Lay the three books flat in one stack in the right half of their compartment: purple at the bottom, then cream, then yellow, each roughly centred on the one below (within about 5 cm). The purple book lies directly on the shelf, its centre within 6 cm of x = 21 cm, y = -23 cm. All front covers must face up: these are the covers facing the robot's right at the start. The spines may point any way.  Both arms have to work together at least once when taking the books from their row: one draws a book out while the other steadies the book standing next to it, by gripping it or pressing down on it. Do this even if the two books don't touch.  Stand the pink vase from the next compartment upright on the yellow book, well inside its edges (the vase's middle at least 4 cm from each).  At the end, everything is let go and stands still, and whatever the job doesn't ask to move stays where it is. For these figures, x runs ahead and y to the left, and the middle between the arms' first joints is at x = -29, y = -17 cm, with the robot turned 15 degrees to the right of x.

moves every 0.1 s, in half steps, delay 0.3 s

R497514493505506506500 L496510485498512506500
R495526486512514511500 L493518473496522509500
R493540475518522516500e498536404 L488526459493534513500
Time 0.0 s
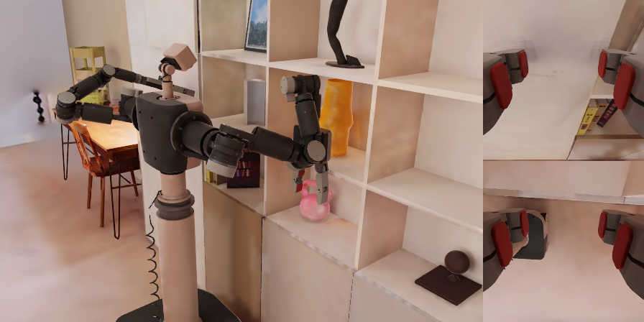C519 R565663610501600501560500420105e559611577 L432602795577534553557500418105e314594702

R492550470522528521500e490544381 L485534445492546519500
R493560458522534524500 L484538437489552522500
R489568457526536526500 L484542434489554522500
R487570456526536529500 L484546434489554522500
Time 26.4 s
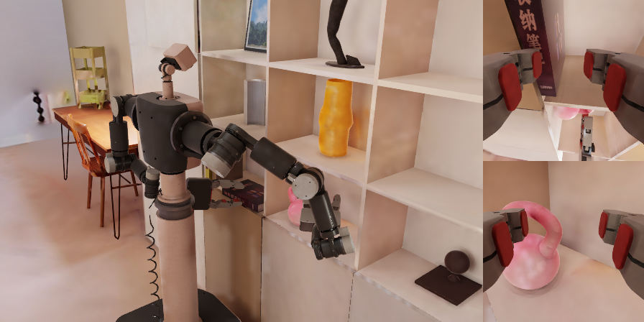C519 R585684650520500598598503480106e556626558 L502705709594514530514401502068e369670722

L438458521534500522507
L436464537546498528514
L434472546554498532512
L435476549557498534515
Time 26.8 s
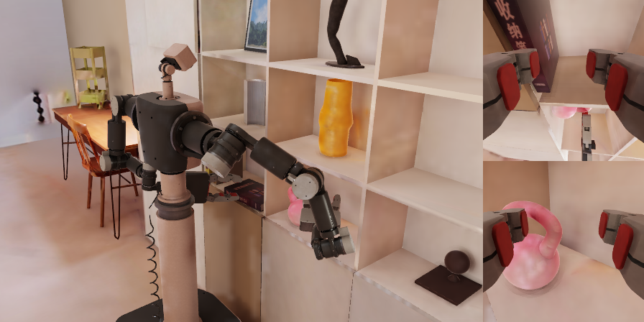C519 R585684650520500598598503480106e556626558 L496697710594515531519402491076e363669723

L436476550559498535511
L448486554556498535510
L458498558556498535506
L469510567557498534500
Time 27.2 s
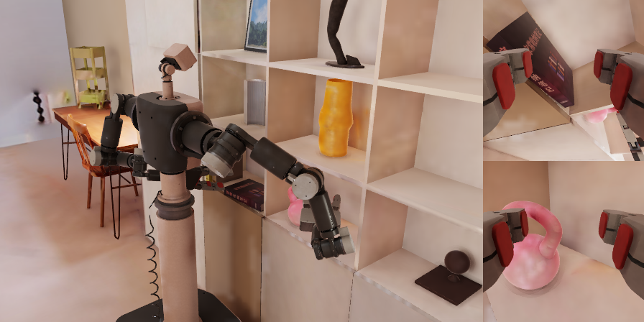C519 R585684650520500598598503480106e556626558 L483690720588523541542422454098e352666723

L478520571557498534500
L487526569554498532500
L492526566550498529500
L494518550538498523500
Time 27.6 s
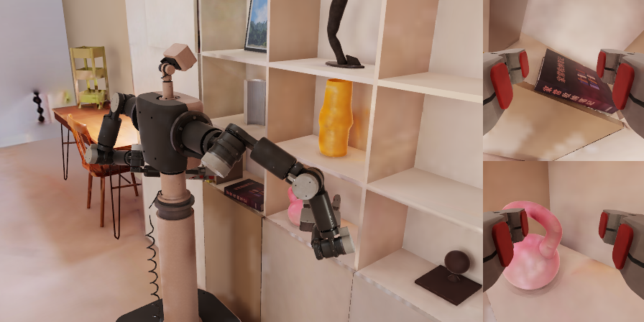C519 R585684650520500598598503480106e556626558 L474691733581525553558462428105e349664721

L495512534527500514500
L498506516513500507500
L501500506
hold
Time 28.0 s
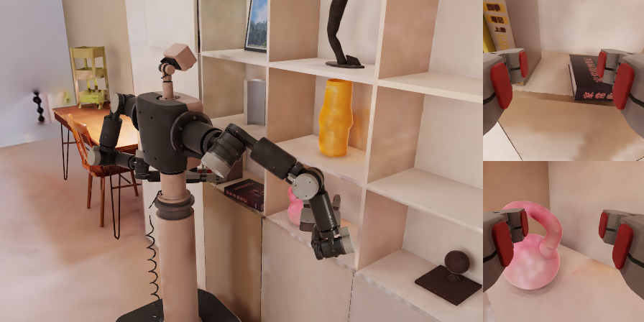C519 R585684650520500598598503480106e556626558 L472696745576522561563498422105e351665722

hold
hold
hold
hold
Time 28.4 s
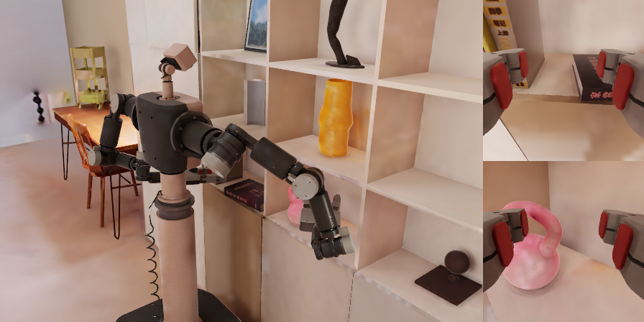C519 R585684650520500598598503480106e556626558 L472696746576521562563503422106e351665723

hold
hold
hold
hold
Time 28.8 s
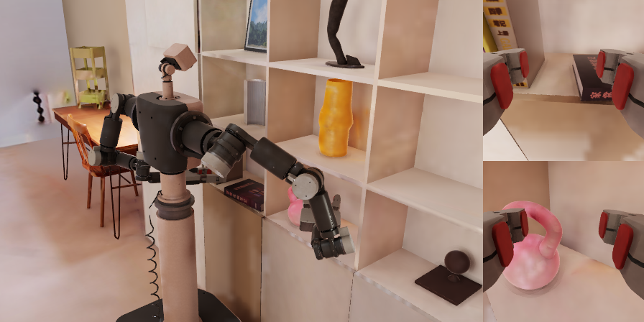C519 R585684650520500598598503480106e556626558 L472696746575521562563503422105e351665723

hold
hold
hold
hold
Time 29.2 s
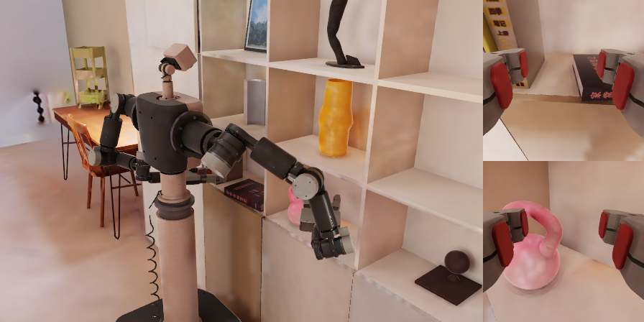C519 R585684650520500598598503480106e556626558 L472696746575521562563503422105e351665723

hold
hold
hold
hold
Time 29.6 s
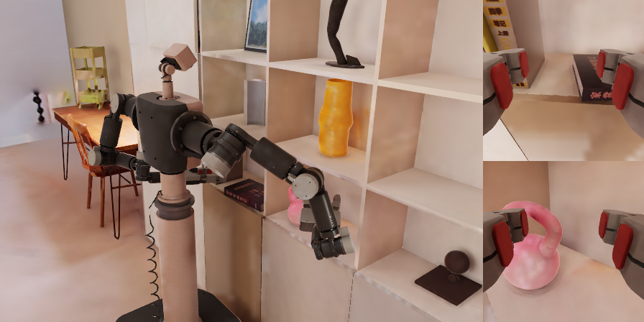C519 R585684650520500598598503480106e556626558 L472696746575521562563503422105e351665723

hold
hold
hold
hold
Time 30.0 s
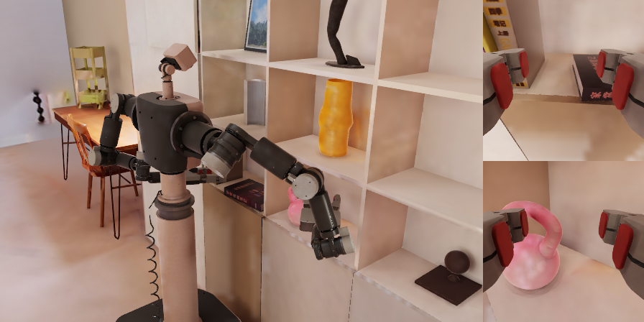C519 R585684650520500598598503480106e556626558 L472696746575521562563503422105e351665723

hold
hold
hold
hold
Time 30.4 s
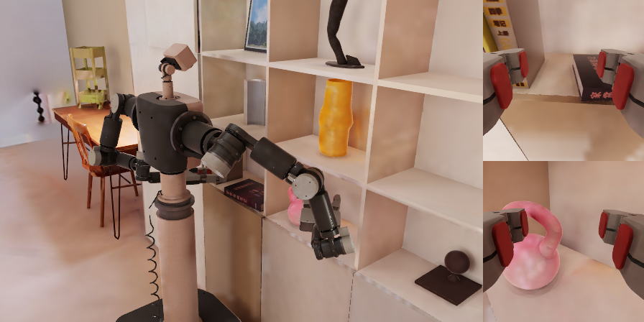C519 R585684650520500598598503480106e556626558 L472696746575521562563503422105e351665723

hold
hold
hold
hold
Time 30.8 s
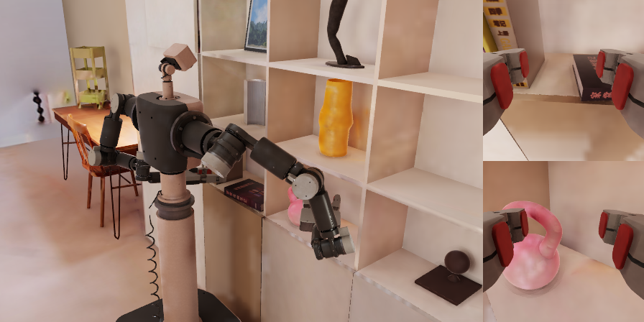C519 R585684650520500598598503480106e556626558 L472696746575521562563503422105e351665723

hold
hold
hold
hold
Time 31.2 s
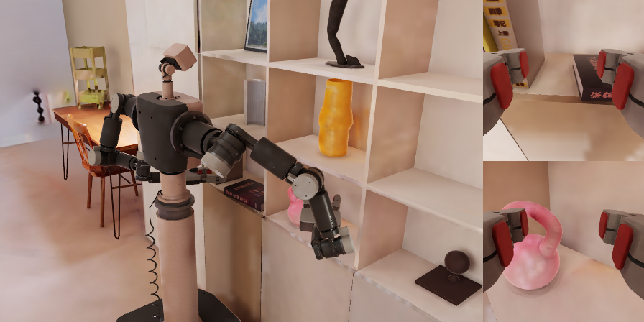C519 R585684650520500598598503480106e556626558 L472696746575521562563503422105e351665723

hold
hold
hold
hold
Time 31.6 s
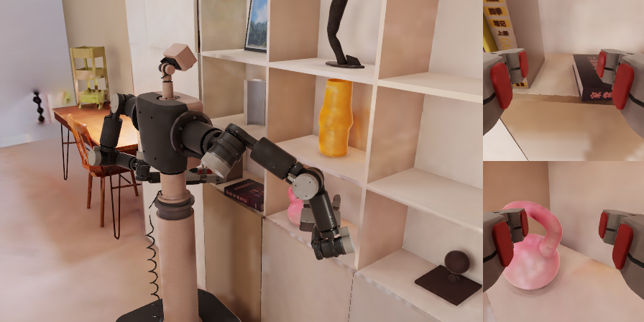C519 R585684650520500598598503480106e556626558 L472696746575521562563503422106e351665723

hold
hold
hold
hold
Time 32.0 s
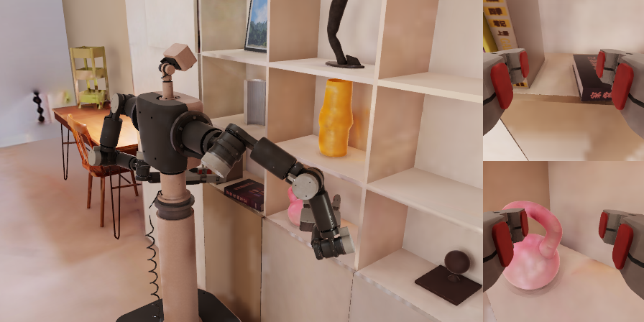C519 R585684650520500598598503480106e556626558 L472696746575521562563503422105e351665723

hold
hold
hold
hold
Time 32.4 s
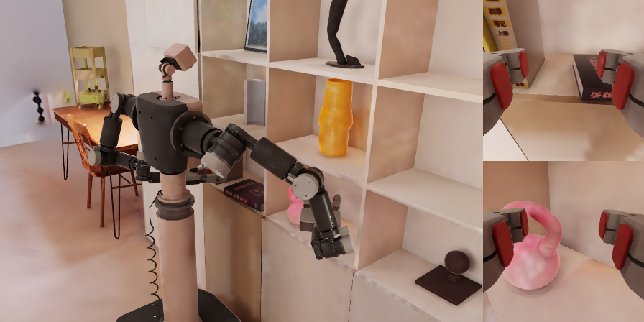C519 R585684650520500598598503480106e556626558 L472696746575521562563503422105e351665723

hold
hold
hold
hold
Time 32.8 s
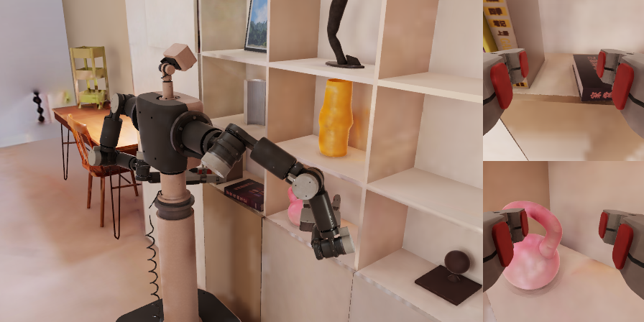C519 R585684650520500598598503480106e556626558 L472696746575521562563503422106e351665723

hold
hold
hold
hold
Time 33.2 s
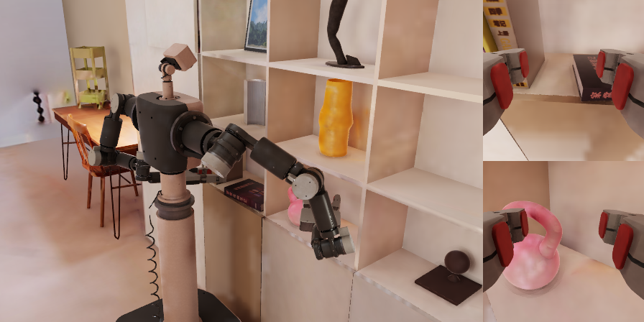C519 R585684650520500598598503480106e556626558 L472696746575521562563503422105e351665723

hold
hold
hold
hold
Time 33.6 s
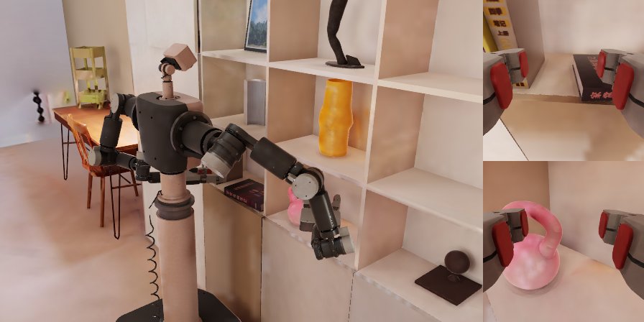C519 R585684650520500598598503480106e556626558 L472696746575521562563503422105e351665723

hold
hold
hold
hold
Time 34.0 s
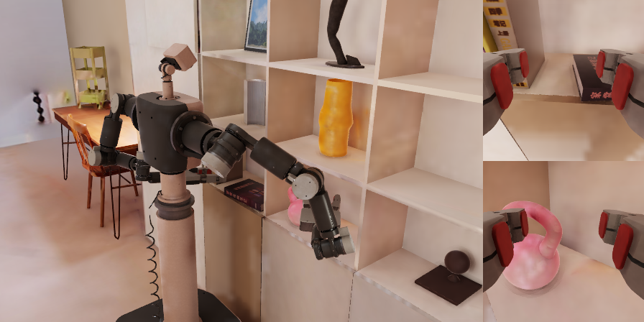C519 R585684650520500598598503480106e556626558 L472696746575521562563503422105e351665723

hold
hold
hold
hold
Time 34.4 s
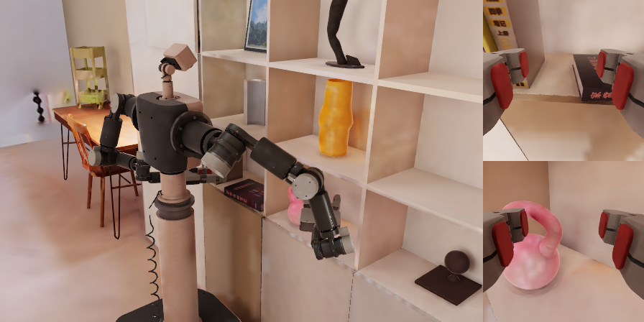C519 R585684650520500598598503480106e556626558 L472696746575521562563503422105e351665723

hold
hold
hold
hold
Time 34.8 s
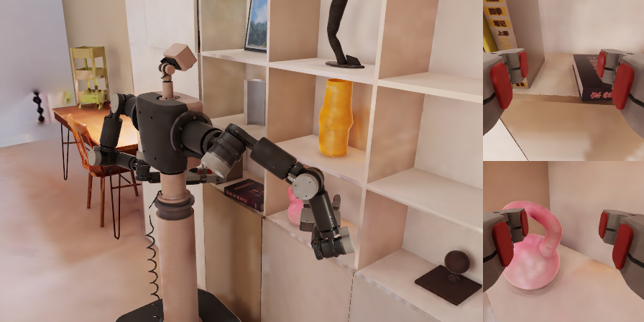C519 R585684650520500598598503480106e556626558 L472696746575521562563503422105e351665723

hold
hold
hold
hold
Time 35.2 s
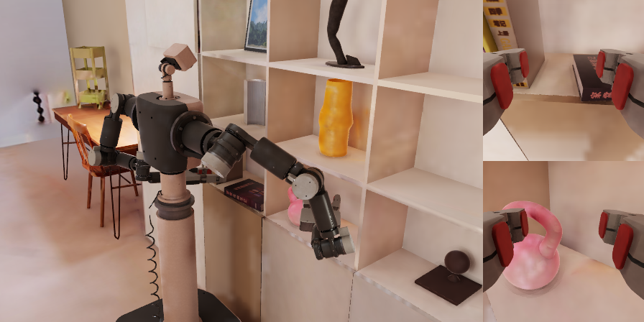C519 R585684650520500598598503480106e556626558 L472696746575521562563503422105e351665723

hold
hold
hold
hold
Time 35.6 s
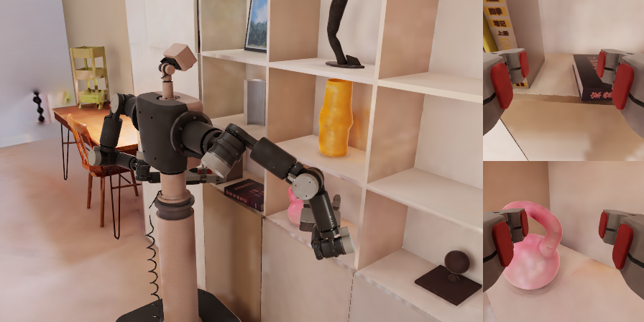C519 R585684650520500598598503480106e556626558 L472696746575521562563503422105e351665723

hold
hold
hold
hold
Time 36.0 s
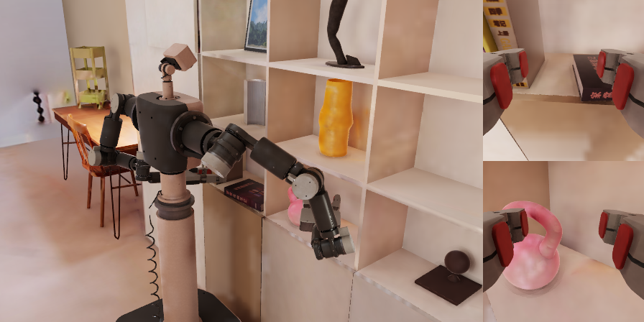C519 R585684650520500598598503480106e556626558 L472696746575521562563503422106e351665723

hold
hold
hold
hold
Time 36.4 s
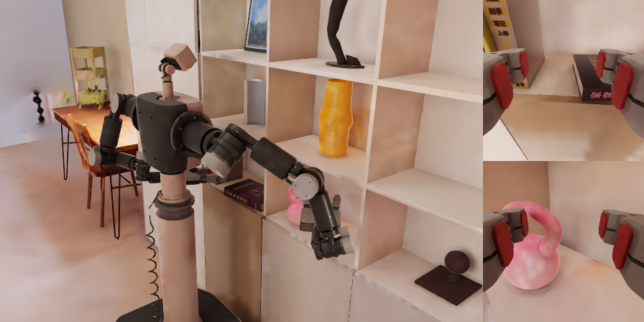C519 R585684650520500598598503480106e556626558 L472696746575521562563503422105e351665723

hold
hold
hold
hold
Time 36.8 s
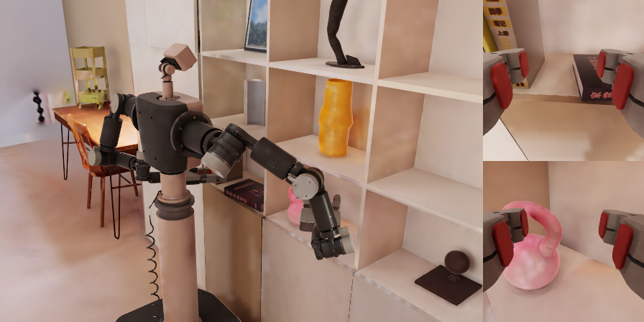C519 R585684650520500598598503480106e556626558 L472696746575521562563503422105e351665723

hold
hold
hold
hold
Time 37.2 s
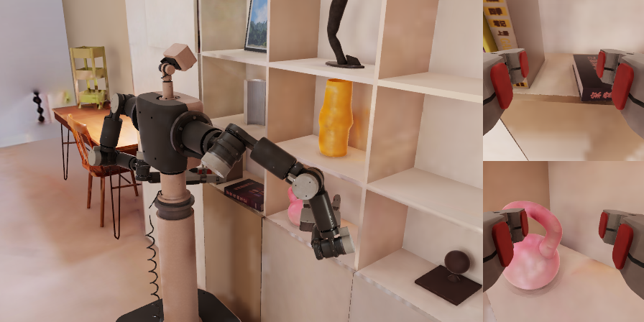C519 R585684650520500598598503480106e556626558 L472696746575521562563503422105e351665723

hold
hold
hold
hold
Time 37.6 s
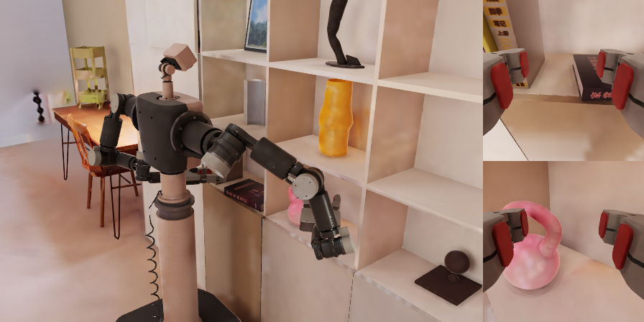C519 R585684650520500598598503480106e556626558 L472696746575521562563503422105e351665723

hold
hold
hold
hold
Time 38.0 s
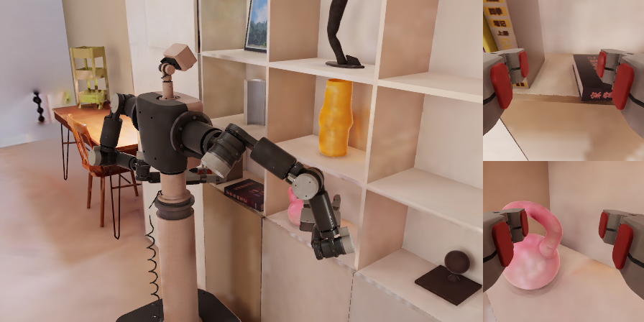C519 R585684650520500598598503480106e556626558 L472696746575521562563503422105e351665723

hold
hold
hold
hold
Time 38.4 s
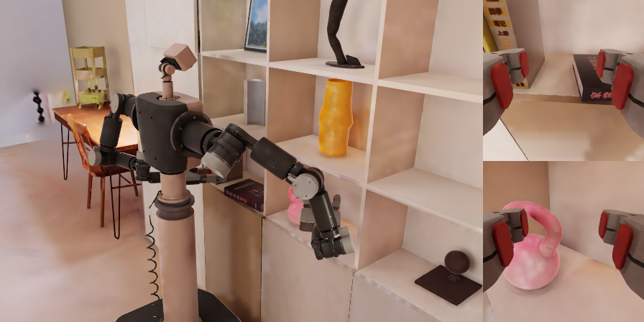C519 R585684650520500598598503480106e556626558 L472696746575521562563503422105e351665723

hold
hold
hold
hold
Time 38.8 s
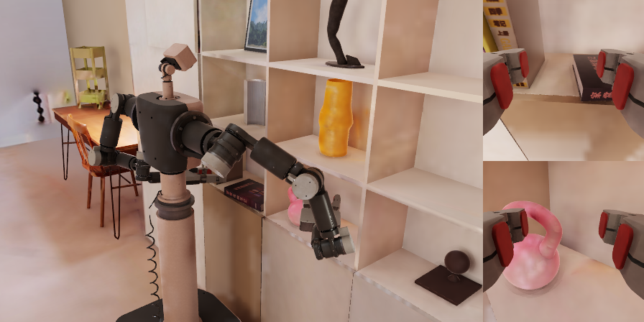C519 R585684650520500598598503480106e556626558 L472696746575521562563503422105e351665723

hold
hold
hold
hold
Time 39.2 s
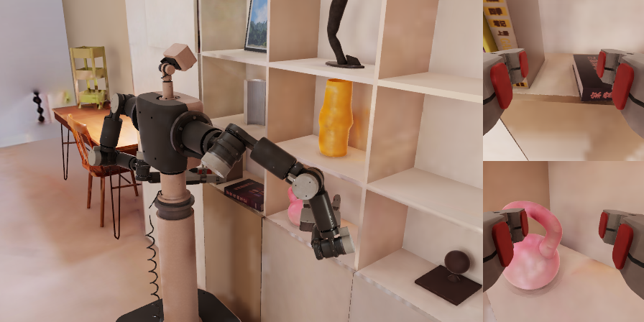C519 R585684650520500598598503480106e556626558 L472696746575521562563503422106e351665723

hold
L521504515
L542506531500498500500
L567506551500494500500
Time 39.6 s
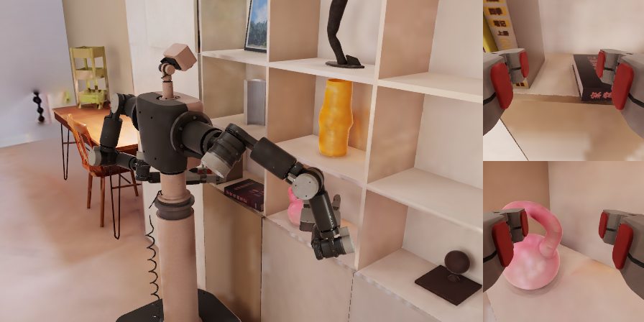C519 R585684650520500598598503480106e556626558 L472696746575521562563503422105e352666723

L584510561501494498500
L591508568501494498500
L593510570500494500500
L580506560501494498500
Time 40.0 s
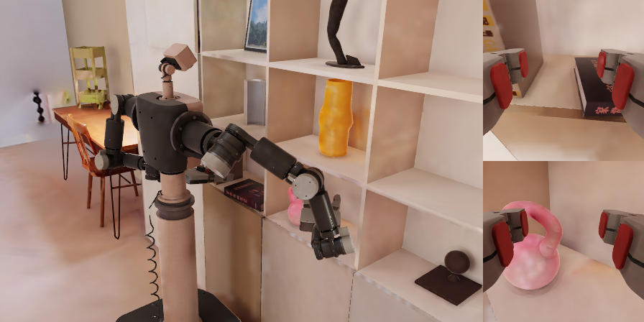C519 R585684650520500598598503480106e556626558 L482698754574521564565503424105e360668725

L566504553501494498500
L532504541
L505500534498496499500
L489502529500494500500
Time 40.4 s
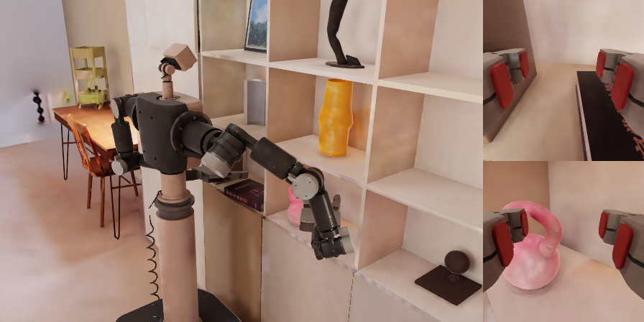C519 R585684650520500598598503480106e556626558 L500701767571520567568503427105e375670728

L484500525
L474500508
L464500496500498500500
L455502477500498500505
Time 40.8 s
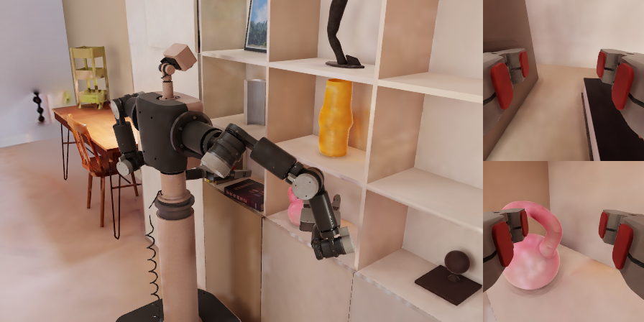C519 R585684650520500598598503480106e556626558 L502701773570521569570503428104e378670730

L447502467500498500506
L444502462499500502506
L445504460499500502506
L464500451499504502507
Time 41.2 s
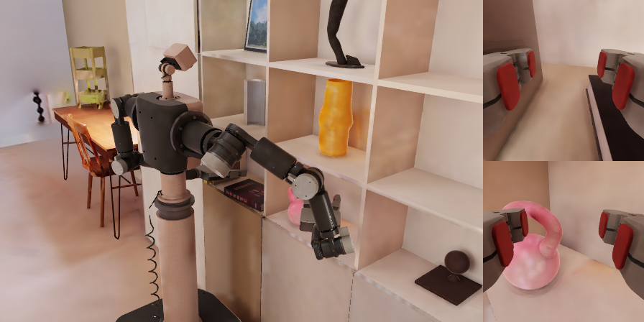C519 R585684650520500598598503480106e556626558 L495700770569520569570502429098e372670729

L483492438496510502506
L459480438496510502500
L430472440498508503500
L408470436498508503500
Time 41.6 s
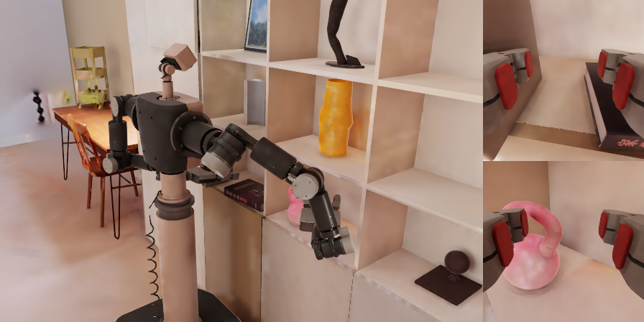C519 R585684650520500598598503480106e556626558 L485700761570521568569503428104e364669725

L396466432498508503500
L390466455496508505500
L387466482496510505500
L404476534499510502500
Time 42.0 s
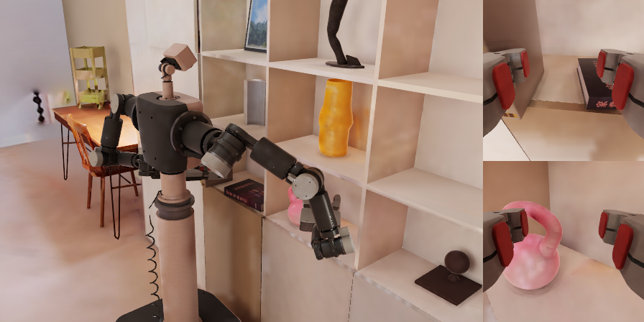C519 R585684650520500598598503480106e556626558 L470693749574523564565503424106e350664725

L423486572499508502500
L447490570
L462494549502504501500
L481496523e476464522
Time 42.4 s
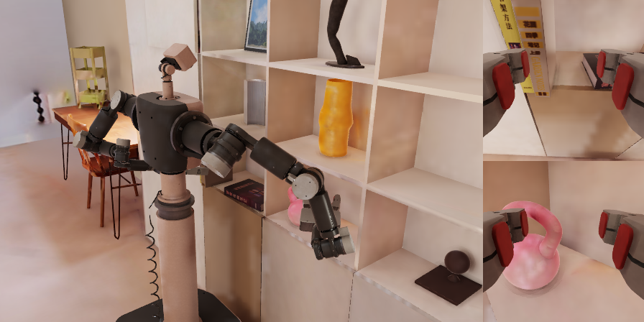C519 R585684650520500598598503480106e556626558 L449687750577525558560502420106e331652733

L495498506e487484498
hold
hold
hold
